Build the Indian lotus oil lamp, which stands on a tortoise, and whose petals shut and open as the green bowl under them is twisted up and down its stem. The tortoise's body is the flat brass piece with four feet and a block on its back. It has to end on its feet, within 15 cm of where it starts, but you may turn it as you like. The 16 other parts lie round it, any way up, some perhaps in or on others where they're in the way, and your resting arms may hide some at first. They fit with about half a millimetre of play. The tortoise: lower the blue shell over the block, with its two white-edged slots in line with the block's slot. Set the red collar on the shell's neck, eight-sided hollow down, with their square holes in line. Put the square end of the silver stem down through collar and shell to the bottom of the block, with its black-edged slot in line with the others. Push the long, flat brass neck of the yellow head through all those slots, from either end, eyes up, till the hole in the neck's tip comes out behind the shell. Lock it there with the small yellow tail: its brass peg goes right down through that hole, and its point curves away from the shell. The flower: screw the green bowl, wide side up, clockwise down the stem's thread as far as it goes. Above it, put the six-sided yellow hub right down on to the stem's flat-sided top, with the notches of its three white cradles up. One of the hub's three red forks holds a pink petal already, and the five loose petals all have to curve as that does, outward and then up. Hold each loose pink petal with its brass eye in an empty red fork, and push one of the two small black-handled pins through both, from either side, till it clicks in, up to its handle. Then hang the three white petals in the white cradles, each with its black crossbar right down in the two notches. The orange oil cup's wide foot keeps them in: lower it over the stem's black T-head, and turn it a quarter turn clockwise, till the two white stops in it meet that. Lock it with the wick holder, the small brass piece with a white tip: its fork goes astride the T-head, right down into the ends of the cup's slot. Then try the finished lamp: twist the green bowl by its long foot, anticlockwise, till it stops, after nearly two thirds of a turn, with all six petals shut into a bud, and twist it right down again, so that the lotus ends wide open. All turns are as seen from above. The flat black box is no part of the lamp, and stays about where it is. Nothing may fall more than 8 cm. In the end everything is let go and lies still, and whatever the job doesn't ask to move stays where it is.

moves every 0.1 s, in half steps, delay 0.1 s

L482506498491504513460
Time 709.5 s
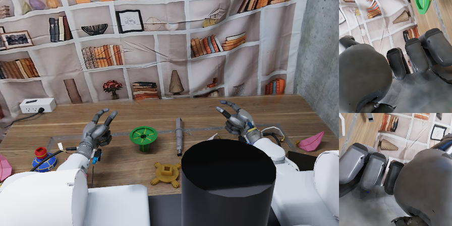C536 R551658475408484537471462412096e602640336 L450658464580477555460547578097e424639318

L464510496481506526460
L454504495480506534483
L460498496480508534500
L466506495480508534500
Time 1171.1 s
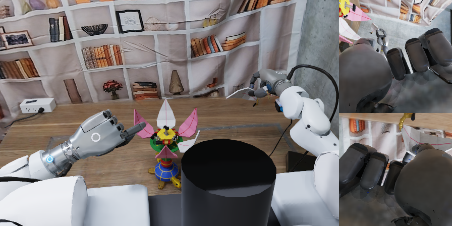C536 R575633468465581547460533414001e620630329 L480618395544537582558419505021e406620273

R442446480499484508500e511486515 L486480480514500523500
R467462489500492504500e509488513 L491488487509500515500
R465468486498492504500 L491490489507500515500
R448468481495486506500 L489488487510498521500
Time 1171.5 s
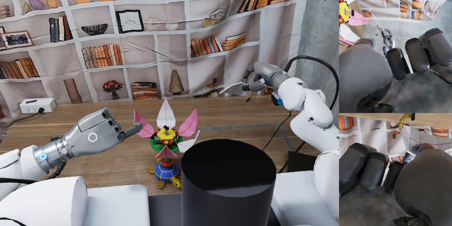C536 R567625465458580543465529411001e621628332 L478615392540536585568427499021e405616271

R436458477497484506500 L487484487512498525500
R457470486500490504500 L491488491507498515500
R457472484498488504500 L489488493506498517500
R448468479496484504500 L487488493510498523500
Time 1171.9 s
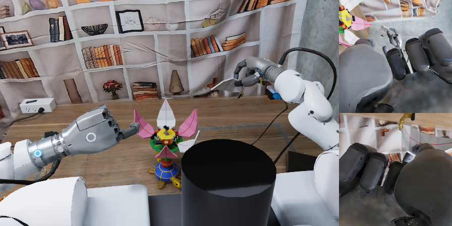C536 R558619462452580537472526408001e621627335 L476612390534535587577436496021e404613268

R438456478498482504500 L485482490512498525500
R459470486498490502500 L491488493507500515500
R457474486498488502500 L490490497507498515500
R446470478496484502500 L488488497508498521500
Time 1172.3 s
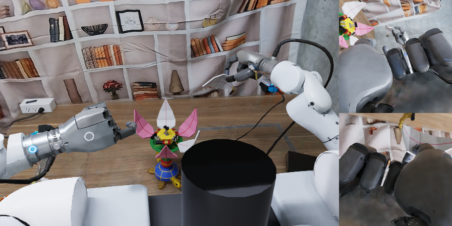C536 R549613458448580530480523405001e620625340 L474610389528534590585447493021e403610266

R436462475496482502500 L486482495510498525500
R457472484498488502500 L490488497508498517500
R455476483496486502500 L490488499508498517500
R442474478494482501500 L488488499508498523500
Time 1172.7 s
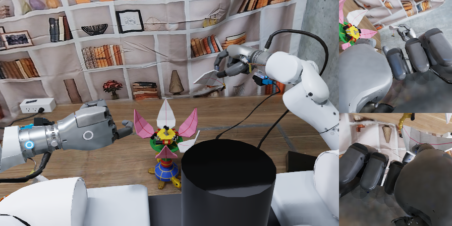C536 R539608454444580522490520403001e619623345 L471607388523533592591459492021e402608266

R434466477496480500500 L484482498509496527500
R459480486496488500500 L490488499506498517500
R457482486496488500500 L492488503506498517500
R444482478494482499500 L487486505508498523500
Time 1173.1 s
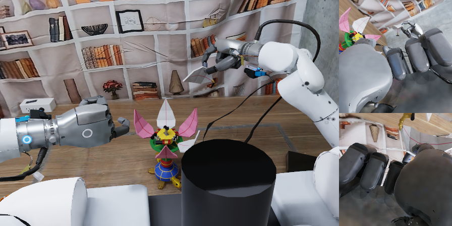C536 R530603451443581514500517401001e617620352 L469605388516531594596472492021e401606266

R430474473494478497500 L485480507510498525500
R457484486496488498500e491478533 L489486505506498517500
R455486485496486498500 L489486511506496517500
R444488478492482495500 L486486519510496523500
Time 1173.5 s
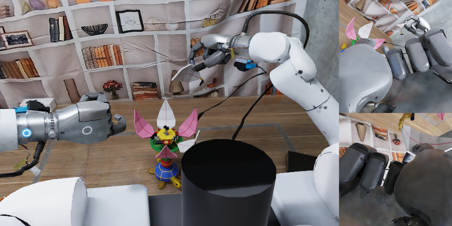C536 R519599447443582504512513402001e614616360 L467602389511529595599486493021e399602268

R430480473492478495500 L486482521511498527500
R455486483496486496500 L493488511506498517500
R455490483496488496500 L500496522503498508500
R440492478493482493500 L502506536502500504500
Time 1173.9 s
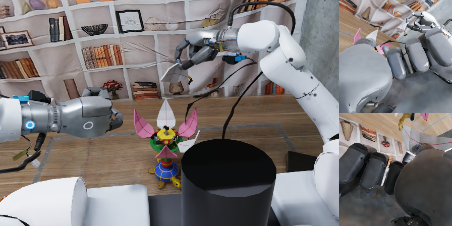C536 R509596442445583494523509403001e610612367 L464600393505525597600500495021e396599272

R429488471493478491500 L504510545502500504500
R455494483497486494500 L501508528
R455498483497486494500e485464531 L501504508
R442500478493484489500e476452540
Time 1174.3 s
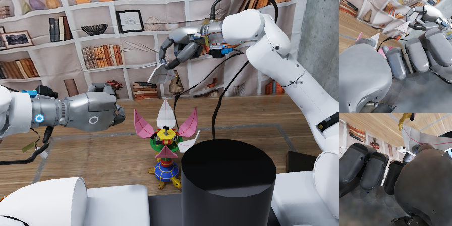C536 R498594438450585485534504406001e604607375 L465601399504524597600502496021e393596277

R430496473493480487500
R454498481495486491500
R457506484495488491500
R446510480493484487500e469452531
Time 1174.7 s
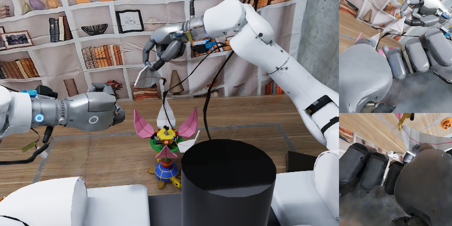C536 R488594434458588477544497410001e598599381 L464601399504524597600502496021e393596277

R436508473493482487500e463444532
R457506488497490490500
R467512489497490492500
R469518489497490492500
